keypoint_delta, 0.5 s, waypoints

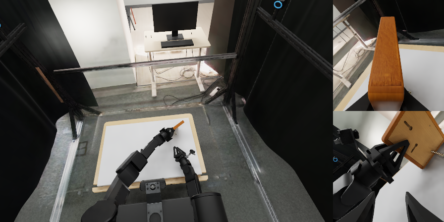R 33 1105 596, -45 -12 89, 45 83 34, 40. L 12 1091 750, 62 28 73, 58 46 -67, 21. Camera 1202, -3 76 65, 100 3 0

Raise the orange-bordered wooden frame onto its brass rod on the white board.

R501499501500506500497498497 L497504502484499513509518485
